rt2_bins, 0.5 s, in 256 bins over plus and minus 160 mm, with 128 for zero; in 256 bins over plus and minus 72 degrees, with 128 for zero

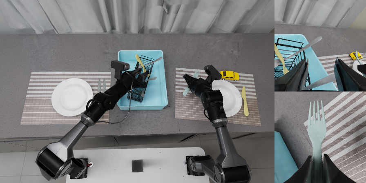R 360 -263 135, 61 0 -79, -53 -75 -41, 13. L 379 -27 223, 67 -67 -31, -51 -72 46, 36. Camera -4 24 958, 37 -3 -93, -3 -100 2

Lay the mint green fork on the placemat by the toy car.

0 105 97 83 103 144 162 255 154 164 112 154 134 137 166
